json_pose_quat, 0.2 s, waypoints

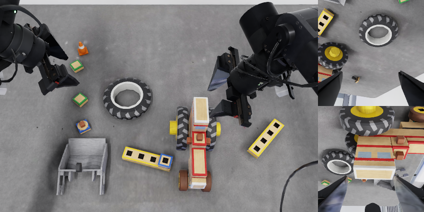R 312 -113 211, 3 45 -89, -100 1 -3, 60. L 361 189 251, 24 -46 -86, 88 47 -1, 74. Camera -3 2 716, 51 0 -86, 1 -100 1
{"right": {"position": [0.312, -0.113, 0.211], "rotation": [0.175, -0.686, 0.689, 0.155], "gripper": 0.060}, "left": {"position": [0.361, 0.189, 0.251], "rotation": [0.228, 0.495, 0.827, -0.140], "gripper": 0.074}}

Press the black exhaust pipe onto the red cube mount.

{"right": {"position": [0.316, -0.132, 0.222], "rotation": [0.193, -0.728, 0.648, 0.112], "gripper": 0.058}, "left": {"rotation": [0.228, 0.495, 0.826, -0.140], "gripper": 0.075}}
